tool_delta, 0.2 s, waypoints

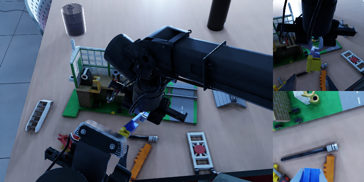R 19 495 407, -2 95 31, 88 16 -44, 17. L -38 421 272, 40 25 88, 89 14 -44, 35. Camera 601, 0 72 70, 100 0 0

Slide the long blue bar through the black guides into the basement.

R500500500500500500483 L502501509499501502500
